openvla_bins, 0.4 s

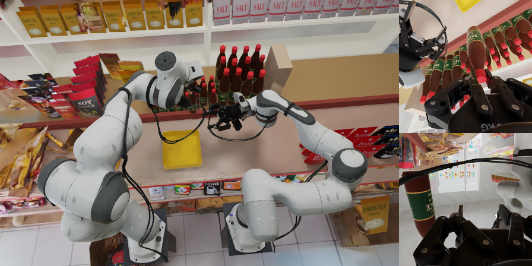R 30 -56 1120, -94 31 -16, 34 82 -45, 69. L -35 -197 1070, 20 8 98, -89 -40 22, 21. Camera 1234, -1 -47 -88

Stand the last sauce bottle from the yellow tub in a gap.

129 129 128 128 128 128 199 147 92 144 128 140 148 0
